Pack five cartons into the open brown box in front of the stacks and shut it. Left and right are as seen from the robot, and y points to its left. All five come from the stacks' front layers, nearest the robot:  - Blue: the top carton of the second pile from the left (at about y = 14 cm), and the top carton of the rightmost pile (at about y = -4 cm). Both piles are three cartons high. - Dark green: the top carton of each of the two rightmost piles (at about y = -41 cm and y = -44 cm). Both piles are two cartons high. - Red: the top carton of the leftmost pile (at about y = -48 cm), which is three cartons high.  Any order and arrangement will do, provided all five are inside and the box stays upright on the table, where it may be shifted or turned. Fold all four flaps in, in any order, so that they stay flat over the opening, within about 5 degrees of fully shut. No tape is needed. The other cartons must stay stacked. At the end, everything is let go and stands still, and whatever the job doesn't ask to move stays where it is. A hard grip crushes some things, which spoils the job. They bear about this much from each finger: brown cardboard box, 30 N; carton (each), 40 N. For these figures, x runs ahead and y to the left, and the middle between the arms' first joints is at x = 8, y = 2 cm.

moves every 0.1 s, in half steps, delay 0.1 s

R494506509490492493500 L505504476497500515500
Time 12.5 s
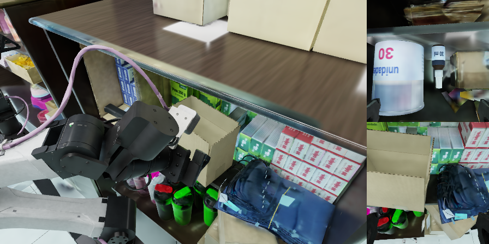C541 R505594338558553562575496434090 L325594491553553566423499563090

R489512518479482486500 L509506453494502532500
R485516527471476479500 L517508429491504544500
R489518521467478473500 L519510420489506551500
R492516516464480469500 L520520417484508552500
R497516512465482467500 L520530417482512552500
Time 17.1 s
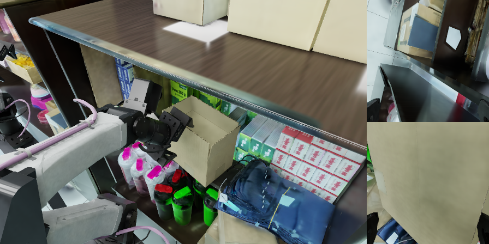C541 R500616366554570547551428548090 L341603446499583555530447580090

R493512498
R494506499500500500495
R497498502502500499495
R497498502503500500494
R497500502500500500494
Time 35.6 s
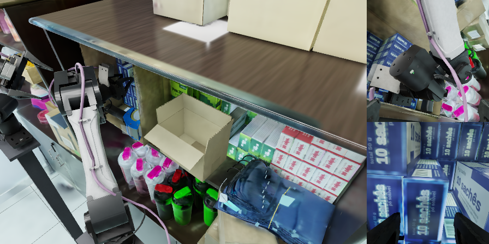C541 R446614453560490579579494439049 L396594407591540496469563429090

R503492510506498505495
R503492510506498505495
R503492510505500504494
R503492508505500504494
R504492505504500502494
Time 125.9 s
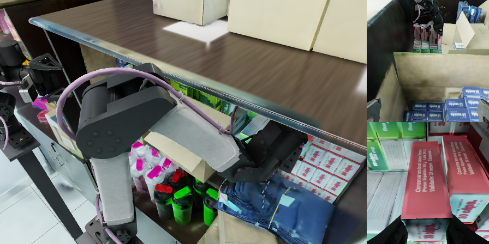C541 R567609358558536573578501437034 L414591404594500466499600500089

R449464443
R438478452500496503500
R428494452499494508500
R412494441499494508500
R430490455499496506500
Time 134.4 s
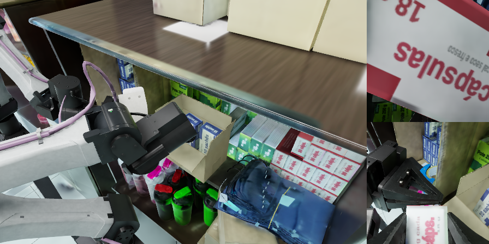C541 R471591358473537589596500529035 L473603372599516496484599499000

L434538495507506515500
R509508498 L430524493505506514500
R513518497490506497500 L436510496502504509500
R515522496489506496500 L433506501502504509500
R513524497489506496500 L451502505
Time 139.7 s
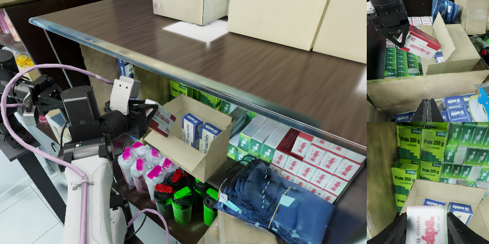C541 R481587371558515580582491443034 L426596383596524483477597505000

R534460525525512503500 L500496500
R532464526524508502500 L500496500
R531468527522506503500 L500496500
R531478524518506504500 L500496500
R529482521516506505500
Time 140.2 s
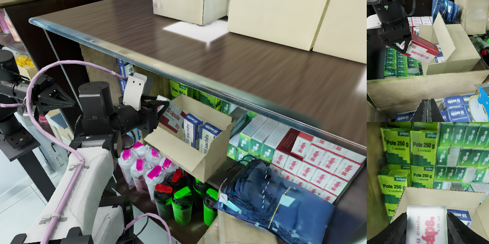C541 R488588376562514577578494438034 L426596383596523483477597505000

R521478514515506503500
R514480509515506506500
R512482506513506507500
R515480503513508507500
R516482501513508507500
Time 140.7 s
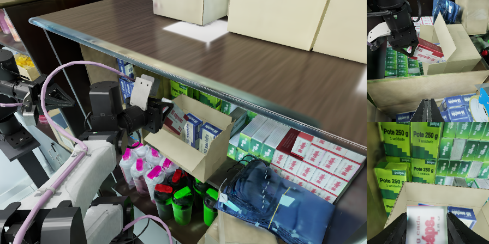C541 R490593379561519577579492439034 L426595383596523483477597505000

R516482501513510507500
R517480499512510506500
R518482501510512507500
R518480501510512507500
R516478501511510504500
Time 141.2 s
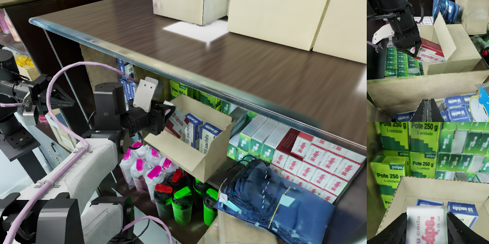C541 R491596380561523576579493439034 L426595383596523483477597505000

R514474499512510503500
R512472499511508502500
R512472499511508502500
R512472499511510502500
R513472497511510502500
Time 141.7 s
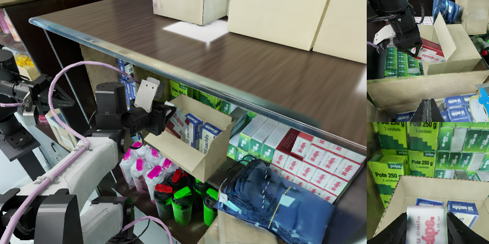C541 R491596380561524576579494439034 L426595383596523483477597505000

R510472497511508502500
R509472498511508502500
R509474498510506500500
R506480498509504498500
R503488498506502498500
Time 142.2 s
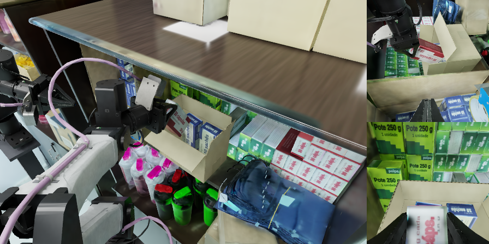C541 R492594380563523575577497436034 L426595383596523483477597505000

R502490499
R500494500
hold
hold
R500504500
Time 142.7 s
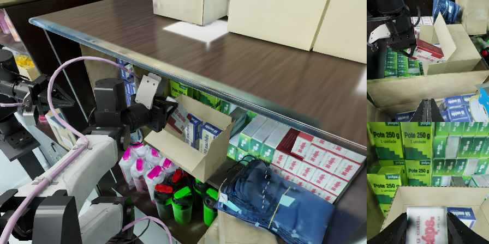C541 R493592380563520575576498435034 L426595383596523483477597505000

R500506500
R499508498
R499508498
R499508498
R497508500
R498508501
R498506501
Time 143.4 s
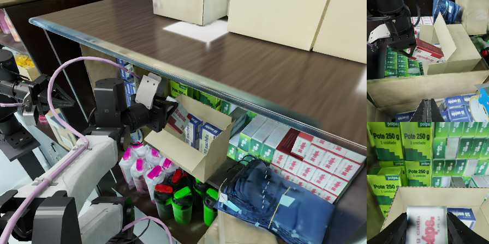C541 R493592380564520575576499435034 L426595383596523483477597505000

R498506501
R498504501
hold
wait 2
R498518507492500509500
R497534512484500515500
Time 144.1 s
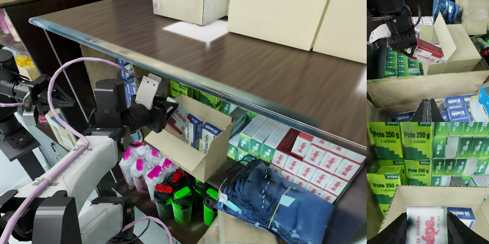C541 R493593380564520575576498435034 L426595383596523483477597505000

R499538516481500517500
R503524518485500519500
R509518516487500520500
R511524517486500521500
R511534517481500525500
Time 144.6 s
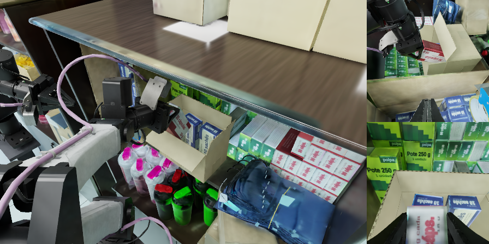C541 R494600383562534571576496436034 L426595383596523483477597505000

R511538517478498524500
R509542518478498527500
R508542517476498528500
R506546518476498528500
R508548517476500528500
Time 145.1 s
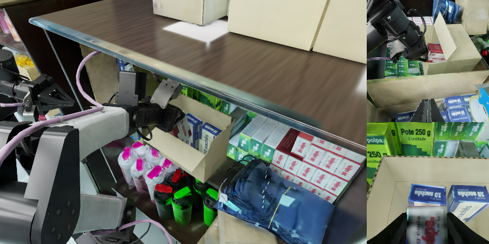C541 R498607387557551565576497436034 L426595383596523483477597505000

R509550516478500527500
R511546514481502525500
R506528511489502518500
R503522510492502516500
R504516512495502514500
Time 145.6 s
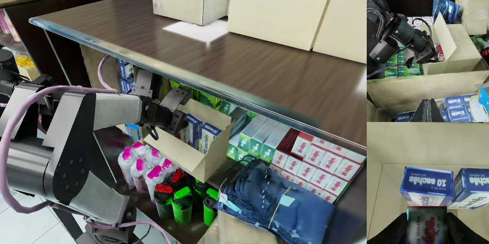C541 R500618389549567556577497436034 L426595383596523483477597505000

R508516511494504512500
R507514510496504511500
R505508506496504508500
R505506506498504507500
R504508505498504507500
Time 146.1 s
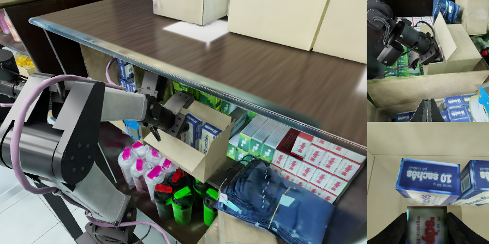C541 R501623390546572553577498436034 L426595383596523483477597505000

R505510504498504507500
R505508504499504506500
R505504504
R505502504
R504504502
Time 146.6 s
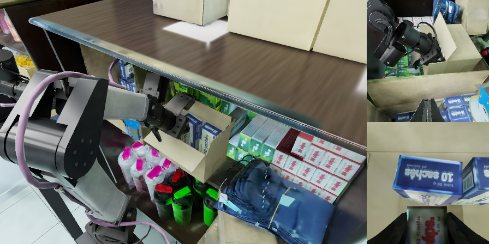C541 R501624390545573552577499436034 L426595383596523483477597505000

R502504503
R502502503
R501502502
hold
R499502496
R498502497
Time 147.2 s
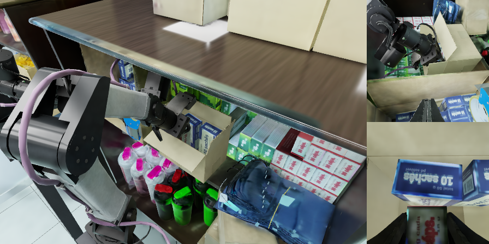C541 R502624391545573552576500435034 L426595383596523483477597504000

R498502497
R498502497
R498502497
R498502497
R498502497497500500514
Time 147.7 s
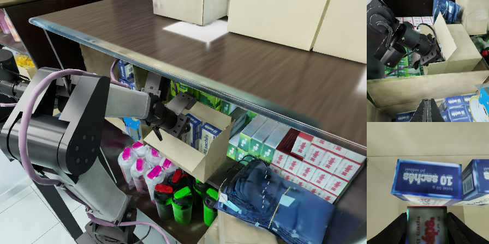C541 R502624391545573552576500434034 L426595383596523483477597504000

R499502498497500500513
R499500498499500498508
R502496503
R504494505
R504494505
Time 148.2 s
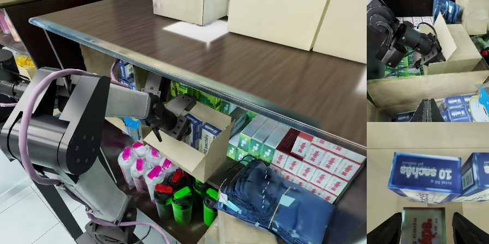C541 R501625389544575550575499434046 L426595383596523483477597504000

R494474495
R484456482
R483434468511500492505
R486420458519500483505
R496426448528502474509
R500450440527502469506
R511458429525502466513
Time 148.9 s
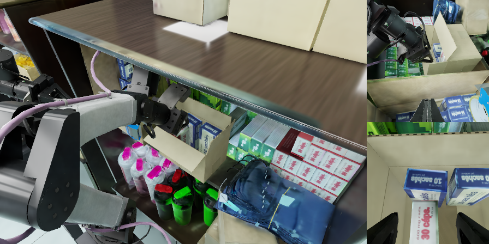C541 R499611384549563560576503435055 L426595383596523483478597504000

R523446425528502464510
R533446422524504469516
R539456420516506475511
R535474423507502482507
R529498433499498488505
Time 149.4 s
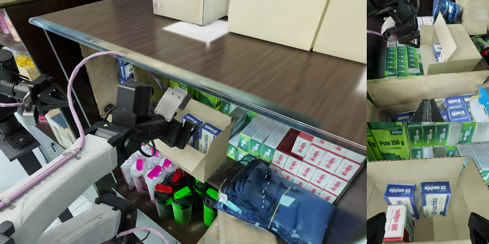C541 R504599368562541567572503431076 L426595383596523483478597504000

R524512442495494494505
R521518451492490496507
R520520460492486499505
R530524467493482500505
R541526474492480503500
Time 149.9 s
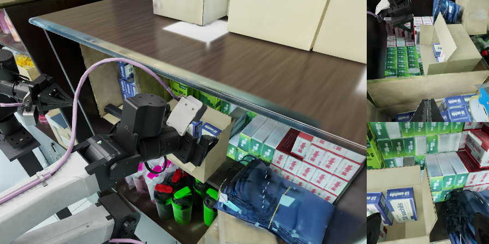C541 R514596353570536562566501425085 L426595383596523483478597504000

R547528482492476503500
R554522494494472502500
R558504501499472496500
R565488503500472490500
R571482514499474486500
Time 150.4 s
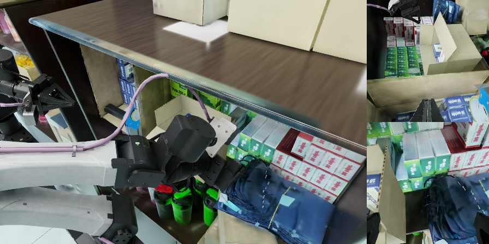C541 R528606345564548560567505426087 L426595383596523483478597504000

R574488524497476487500
R574492531497478487500
R567500545496482488500
R559506558494484489500
R554508567494486492500
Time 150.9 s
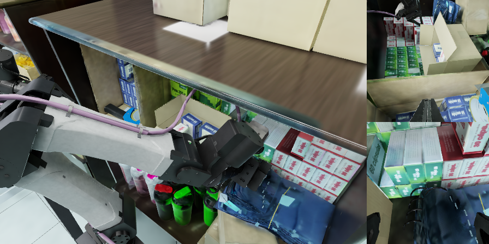C541 R542611348556553564573505432087 L426595383596523483478597504000

R538498547496492491500
R535504533497496490500
R531510527498498491500
R530518533500498493500
R525514529500498493500
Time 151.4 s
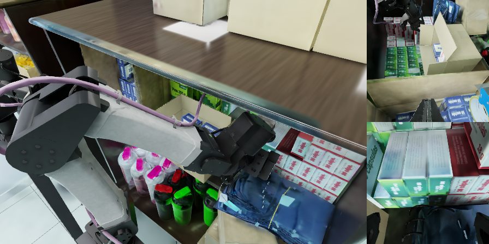C541 R548615357553555565576503436087 L426595383596523483478597504000

R521506521501500492500
R522500519503500490500
R518502517502500493500
R515502516502500493500
R514502515502500493500
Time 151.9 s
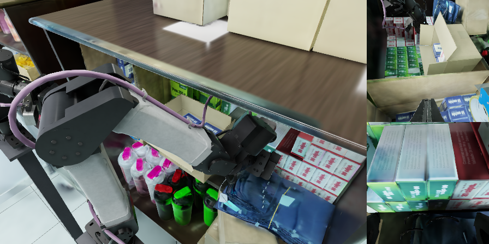C541 R551620360553556564576501436087 L426595383596523483478597504000

R514502515504500495500
R512504516
R510500513
R507494512504498495500
R506490508504498495500
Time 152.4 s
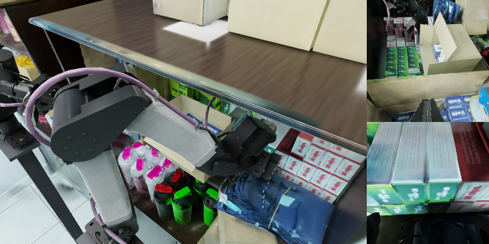C541 R553622362553555564576501435087 L426595383596523483478597504000

R506490508504498495500
R503492508
R503494508
R502494506
R501496504
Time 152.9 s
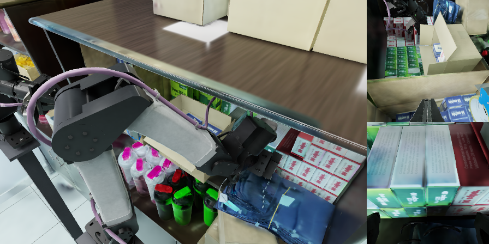C541 R553621362554554564576500435087 L426595383596523483478597504000

R498498504
R498500504
hold
hold
hold
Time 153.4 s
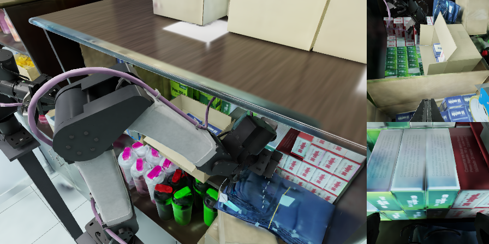C541 R554621363555553565576500436087 L426595383596523483478597504000

hold
R503508508
R510518513
R515524519498498501500
R517522519
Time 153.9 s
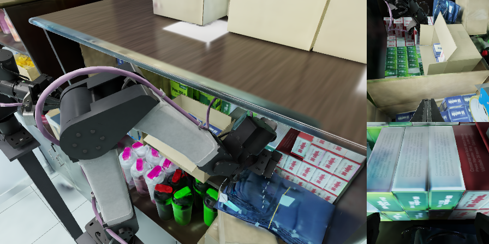C541 R554623364553554566577501437087 L426595383596523483478597504000

R514510512
R511500504
R509496498
R512496503
R515498506
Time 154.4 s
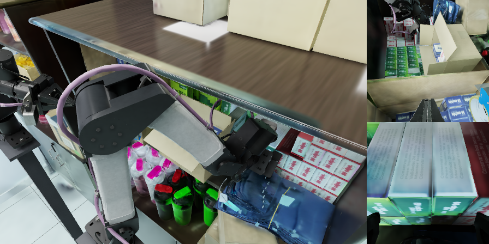C541 R555625367552554566578501438087 L426595383596523483478597504000

R514500505
R512502506
R512504506
R512502506
R513502507
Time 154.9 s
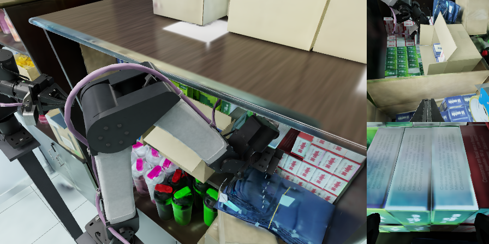C541 R557625369552553567578501438087 L426595383596523483478597504000

R513502507
R513500507
R510500507
R508500507
R508500507499502498495
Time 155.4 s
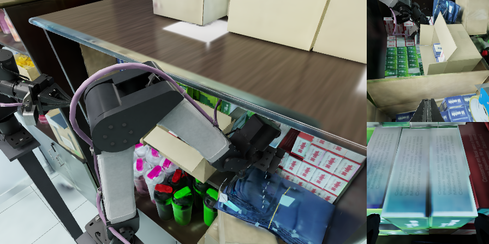C541 R558625369552554566578501437087 L426595383596523483478597504000

R508500507500500497495
R508500507500500497494
R505500506500500497494
R505498506500500497494
R505496506500500497494
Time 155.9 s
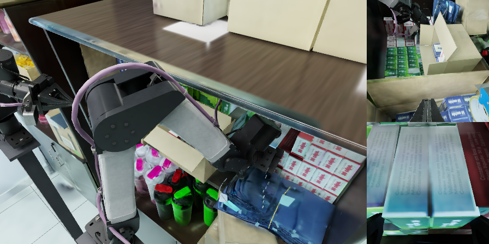C541 R559626369553554565577501437078 L426595383596523483478597504000

R505492506499500496494
R505492506501498494494
R503492508502498496494
R500492507502498496494
R500492507502496496494
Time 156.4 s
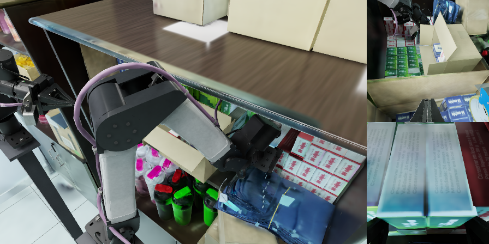C541 R559627369554555564577501436069 L426595383596523483478597504000

R500492507502496496494
R500492507503496498494
R500492507503498498495
R499492506503498498507
R501492504
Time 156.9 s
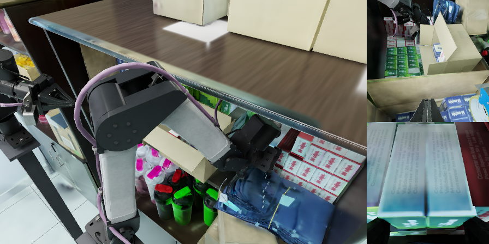C541 R559627369554555564577500436066 L426595383596523483478597504000

R501492504
R501492504
R501492504
R501492504
R501492504
R500494503
R501494502
R503494500
R503494500
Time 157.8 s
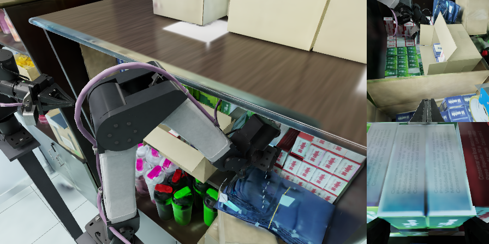C541 R559626370553554565577501436066 L426595383596523483478597504000

R503494500
R503494500
R503494500
R503494500
R503496500
R503496500
R499496496
R496498491
R494498489
R489500486
R487502483
R487502483
R490502480
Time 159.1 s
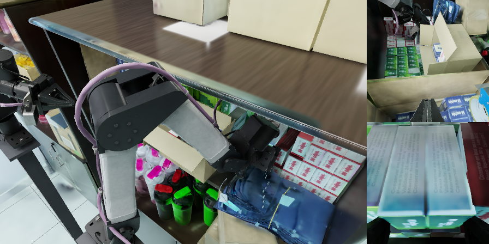C541 R558626370553553567578501438066 L426595383596523483478597504000

R491502479
R493504478494504502500
R492504476494504502500
R492504476494504502500
R491506479495504504500
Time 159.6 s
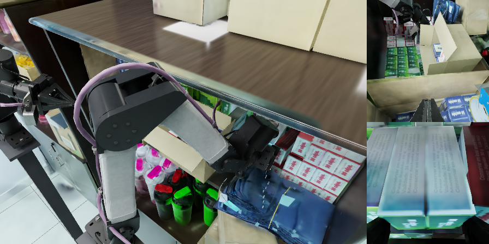C541 R558625371553551568579501438066 L426595383596523483478597504000

R494514482494504505500
R492528483492504509500
R492532483493504510500
R492530486493504510500
R494526489494504509500
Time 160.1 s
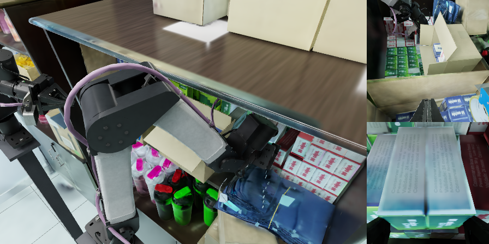C541 R557623370554550568579499439066 L426595383596523483478597504000

R498518494495504506500
R498512497
R499508498
R500506500
R500504503
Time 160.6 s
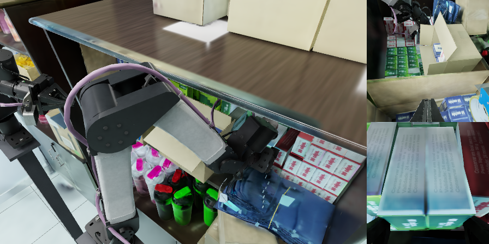C541 R557626368553553566578500437066 L426595383596523483478597504000

hold
hold
R500502500501500502516
R500502500501500502516
R500502500501500502510
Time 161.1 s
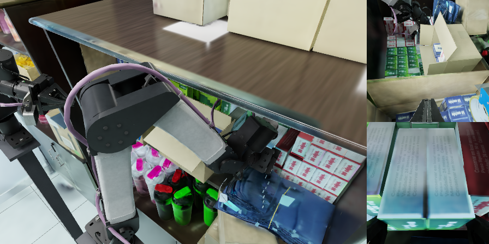C541 R557626368554553565577500437076 L426595383596523483478597504000

R498504501
R498504501
R498504501
R502504506
R506504511
R507502510
R513494513
R515488519
